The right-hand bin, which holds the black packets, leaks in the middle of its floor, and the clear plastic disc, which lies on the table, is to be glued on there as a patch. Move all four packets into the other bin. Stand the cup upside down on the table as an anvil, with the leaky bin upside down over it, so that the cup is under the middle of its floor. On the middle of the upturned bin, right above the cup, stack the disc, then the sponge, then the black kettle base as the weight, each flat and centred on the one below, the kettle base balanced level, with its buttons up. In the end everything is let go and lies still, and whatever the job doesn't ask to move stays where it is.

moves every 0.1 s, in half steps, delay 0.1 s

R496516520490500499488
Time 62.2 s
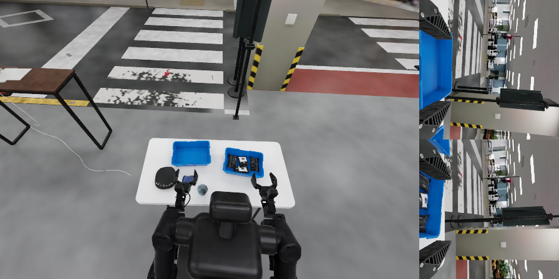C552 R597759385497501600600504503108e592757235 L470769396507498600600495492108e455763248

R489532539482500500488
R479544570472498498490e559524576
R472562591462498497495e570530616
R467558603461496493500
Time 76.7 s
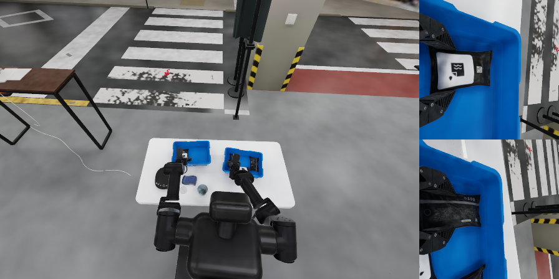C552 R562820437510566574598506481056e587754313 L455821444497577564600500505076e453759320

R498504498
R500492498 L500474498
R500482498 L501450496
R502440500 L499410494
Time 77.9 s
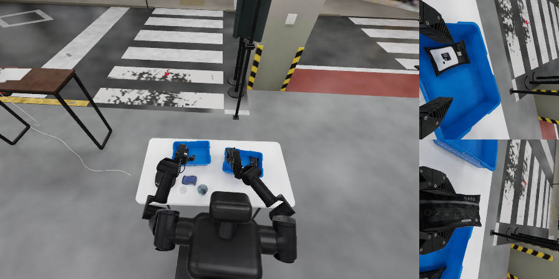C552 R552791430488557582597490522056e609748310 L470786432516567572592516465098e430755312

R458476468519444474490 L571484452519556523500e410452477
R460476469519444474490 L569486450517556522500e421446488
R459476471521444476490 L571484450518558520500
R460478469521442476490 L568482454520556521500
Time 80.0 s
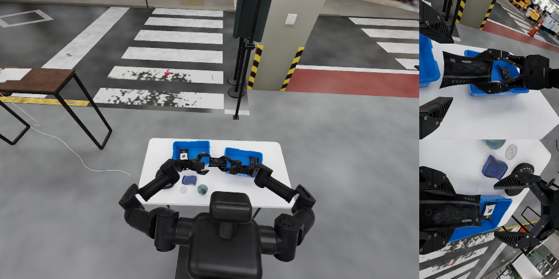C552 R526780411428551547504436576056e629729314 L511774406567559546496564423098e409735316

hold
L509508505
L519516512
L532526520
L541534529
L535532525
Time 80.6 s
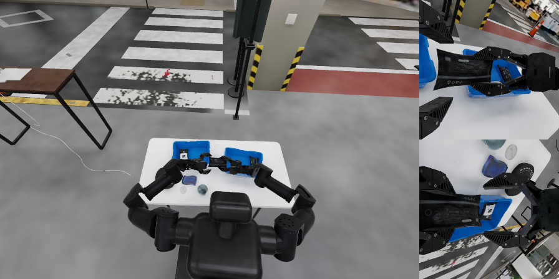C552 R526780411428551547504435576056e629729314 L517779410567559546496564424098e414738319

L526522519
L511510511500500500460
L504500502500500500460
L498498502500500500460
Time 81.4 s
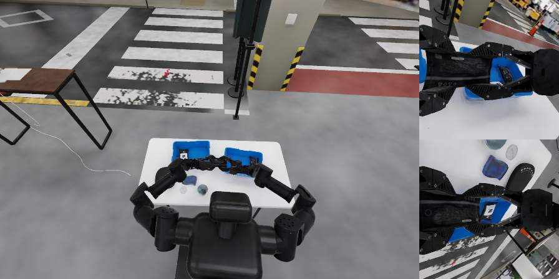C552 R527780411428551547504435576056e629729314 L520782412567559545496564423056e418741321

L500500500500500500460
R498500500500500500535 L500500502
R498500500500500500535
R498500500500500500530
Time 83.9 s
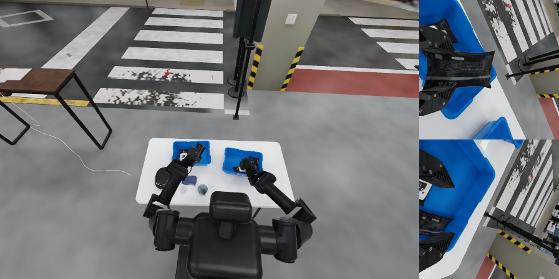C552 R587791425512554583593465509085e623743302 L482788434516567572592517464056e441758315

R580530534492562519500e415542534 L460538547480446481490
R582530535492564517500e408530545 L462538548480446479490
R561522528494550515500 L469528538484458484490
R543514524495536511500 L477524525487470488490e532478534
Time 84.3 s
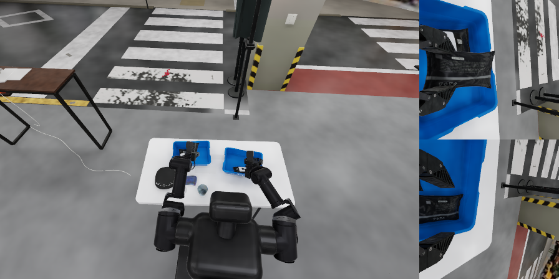C552 R603798431538561569592475471085e610749309 L475796443500575566600502498056e459759322

R525504513497518506500 L486510514495484493490e502488518
R505498507 L491504505
R502498502 L496500501
hold
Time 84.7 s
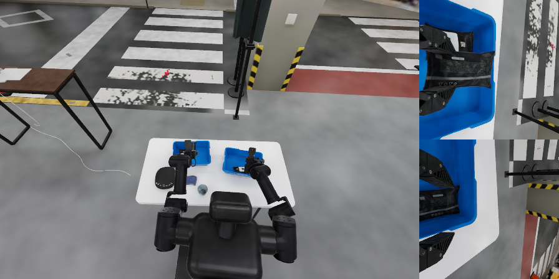C552 R606799432542563565590477464085e605749313 L473797445497577564600499505056e462757325

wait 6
R498516500502504500500 L500510500
R498534500502508500500 L498520500
R494568497498506500500 L499542496
R494586497498504500500 L499556496e471506488
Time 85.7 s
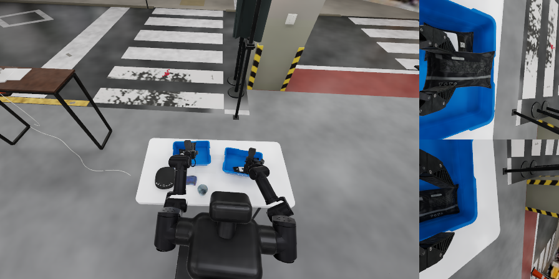C552 R607804434545562565589478460085e602750313 L472800446497576565600499505056e461757324

R497580494 L499566494e467506490
R495568493 L495568493
R493548495498494504500 L503560492
R487532494499488510500 L503552494
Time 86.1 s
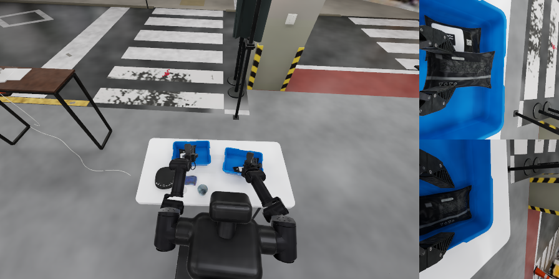C552 R605818433543563564590479461085e599751312 L472812445497576564600499505056e456758322

R489514493502482516500 L501538496e482498500
R483510488503476521500 L502530496e478496501
R491508489502480514500 L496520498
R494510487501486510500 L502512498
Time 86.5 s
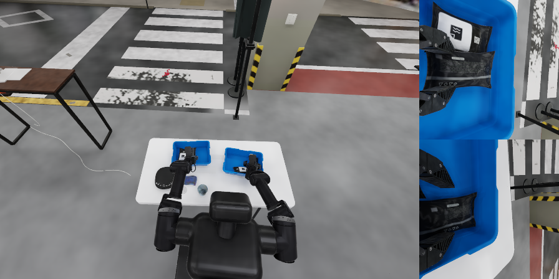C552 R602819433525565571596492474085e605752308 L472818445497577564600499505056e454758322

R495510491499494506460 L504506501500500502521
R499510492498498502460 L502502498500500502521
R495512491496498499460 L504500499500502500518e492498501
R495510491498498500460 L504500501500502500509e492498501
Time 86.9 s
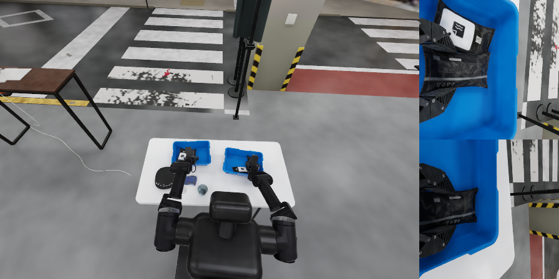C552 R602818433521565573597495476058e607752307 L472819445497577564600499505074e454758322

R497510492498500500460
R497512492498500500460
R497510494498500500460
R497510494
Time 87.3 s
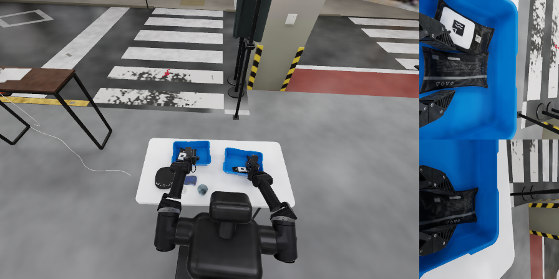C552 R602818433522565573597495476058e608752306 L472819445497577564600500505076e453758322

R497498494 L501478494
R497486494 L499452492
R498446498 L499412494
R504404502 L500388488504502501500
R498372514508494499490 L510390485508512503521e464494497
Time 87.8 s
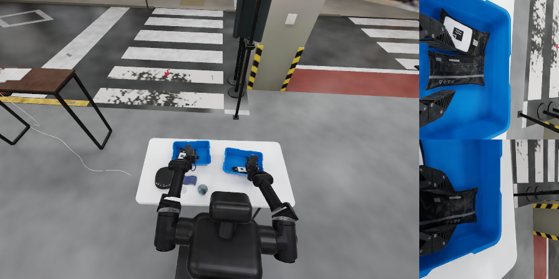C552 R600812430521568570597494477058e611751305 L473804442497577563600501504076e451758322

R488370513511486495490 L517408480511522507521e446492495
R461400503513470490490 L522436471514534514517
R438424496516458484490 L541452463516544514507
R420456482517448480490 L544470457516550518500
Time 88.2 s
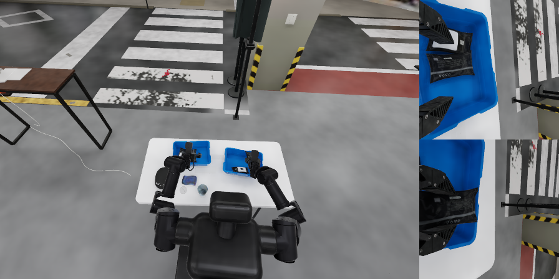C552 R592794429510562578599488497058e619747303 L478790436507571570598508481098e439755319

R410466481519442480490 L548474458520554521500
R410472477519440478490 L548478454519556523500
R408470476519440478490 L551482450518556520500
R408468478519442478490 L550480452520556521500
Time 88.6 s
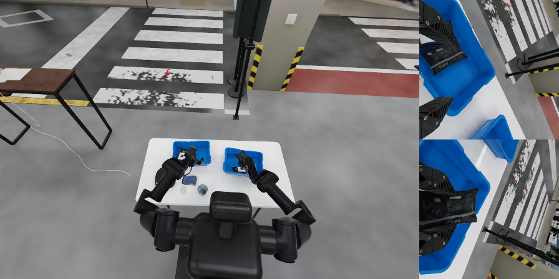C552 R573790423483554583589472537058e628742300 L487784428527564572581526447098e421747316

R406466482519442480490 L548480454520556521500
R406466482519440480490 L550482452518556520500
R407464482519440480490 L548480454520556521500
R408466480519442480490 L550480452520556519500
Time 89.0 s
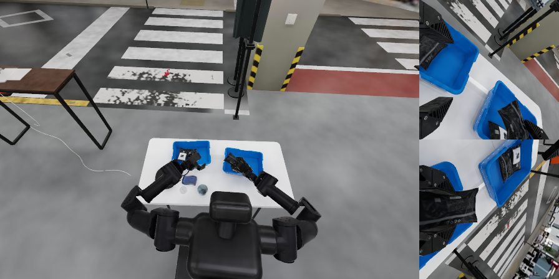C552 R552787417455549574560455567058e632736301 L497779419547559566548546425098e409736315

R407464482521442480490e493488527 L548482452518556518500
R407466482521440480490e486492534 L546480453518554518500
R406466482519440480490 L541480459518552520500
R427468491516454484490 L532486468514542516500
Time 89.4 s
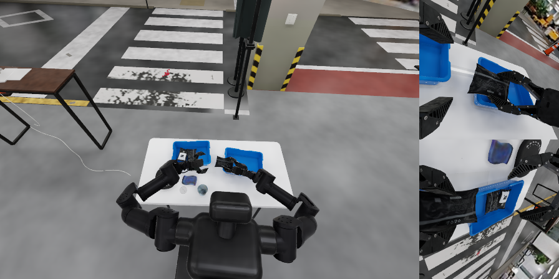C552 R533784411433551554519441578058e630734307 L508775408563559551508560421098e406730316

R444468497513466490490 L521488480511530509500
R472478500509482495490 L507496491505514505500
R489480507506496501490
R497486506
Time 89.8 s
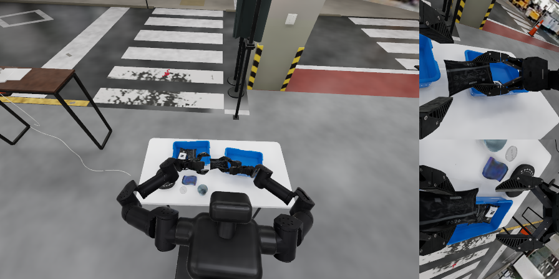C552 R527781410428552547505436577058e627733312 L510774406567559545496564423098e406729318

R498486504
R498486504
R498486504
R498488504
R499490504
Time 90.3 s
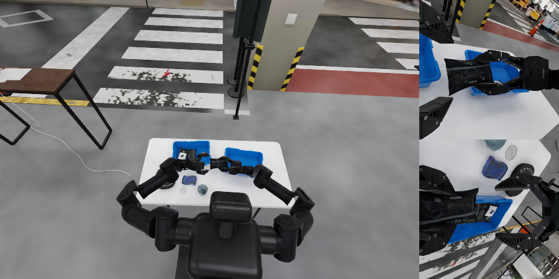C552 R526781410428551547505436577057e627733312 L510774406567559545496564423098e406729318

R499492504
R500496502
hold
hold
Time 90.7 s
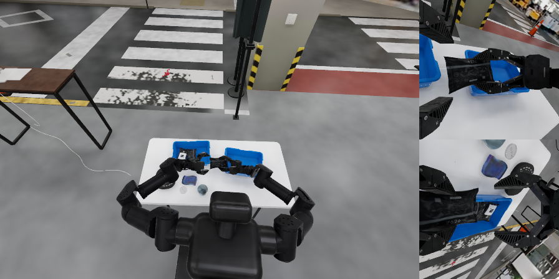C552 R526780411428551548505436576057e627733312 L510774406567559545496564423098e407729318

hold
L509508505
L519516512
L535528523
L543536530
L537532523
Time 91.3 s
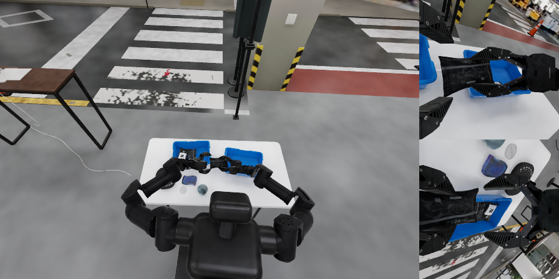C552 R526780411428551548505435576057e627733312 L517778410567559546496565424098e411733321

L526524517
L513512510500500502460
L504504502500500502460
L498500502500500500460
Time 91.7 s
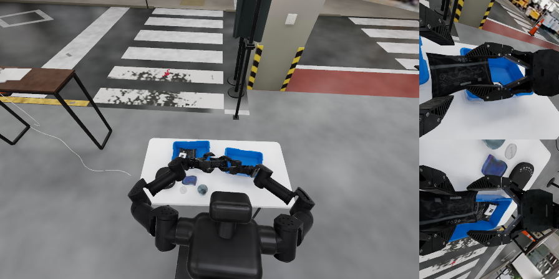C552 R526779411428550548505435576057e627732312 L520782412566560545495564423075e416735324

L500498502500500498460
R493506491 L499496504500500498460
R493504491 L499496504500498500460
R493504491 L499496504500498500460
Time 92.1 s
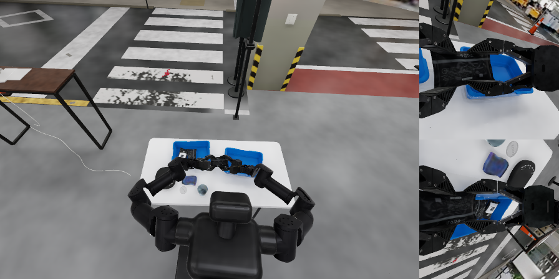C552 R527779412429550549506435576057e628732312 L520782412566560545495564423060e416735324

R495504493 L499496504502500500460
R495504493498498500533 L499496504
R495504493498498500533 L499496504
R495504495500498500529 L499496504
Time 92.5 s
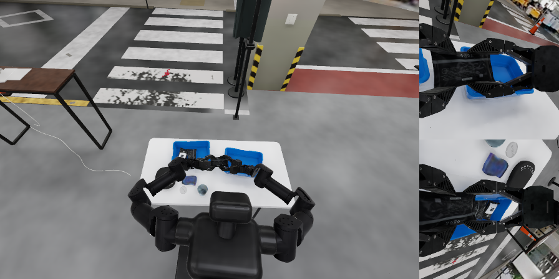C552 R526780410428551547504436577076e628732313 L520781412566559545495564424060e416735324

R505498507500502500513
R511498509 L502504496
R509498509 L502504496
R505496507 L501504496
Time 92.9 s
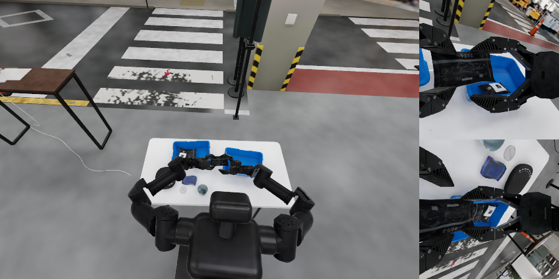C552 R526780410428551547505436577089e628732312 L520781413566559546495565424060e416735324

R503496504 L501504496
R523484491
R541472479
R573482483491504489508 L491500505495488495490
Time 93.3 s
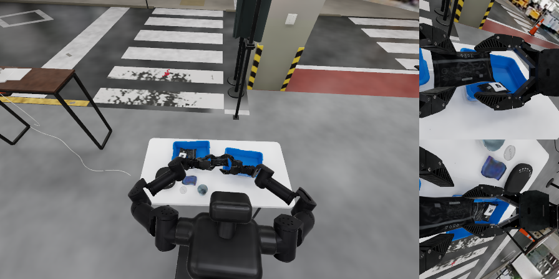C552 R530777409428551547505436576089e630730311 L520781412566559546495565424060e415736324

R588496489483508478508 L480500512491478491490
R598516520474514466507 L467496520488464486490
R597538543465516459500 L458496527484450484490
R592548554463516457500 L458494527482448482490
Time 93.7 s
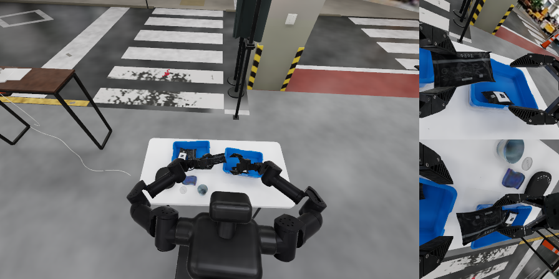C552 R551783411447575539499453588097e633723313 L513782417557559557522556420060e415738321

R592552556461518455500 L461494525482448480490
R594554556462518453500 L458496531482446480490
R593552558462518453500e398478592 L462500531482446480490
R575542548470514464500e402484574 L465506536482446480490e566560490
